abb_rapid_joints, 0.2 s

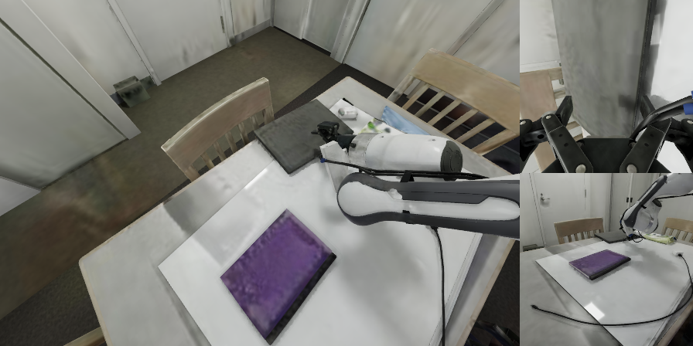R joints -22 60 15 -91 17 197 57, 802 -186 49, 71 -12 -70, -69 8 -72, 88. Camera 655 194 544, 34 -29 -89, -65 -76 0
MoveAbsJ [-22.2,60.4,14.8,-91.3,17.5,197.1,57.5], vmax, fine, tool0;
g_MoveTo 88.1;

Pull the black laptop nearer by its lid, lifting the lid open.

MoveAbsJ [-21.7,61.7,14.3,-89.6,16.9,197.8,57.3], vmax, fine, tool0;
g_MoveTo 88.3;
